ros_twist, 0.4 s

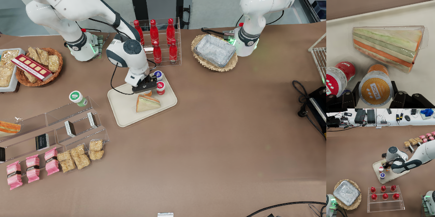R 325 424 74, -3 2 -100, 22 -98 -3, 55. Camera 818 540 949, -38 -3 -92, 4 100 -4

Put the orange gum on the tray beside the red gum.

twist: {linear: {x: -0.001, y: 0.000, z: 0.000}, angular: {x: 0.00, y: 0.00, z: -0.01}}
gripper: {position: 0.016}
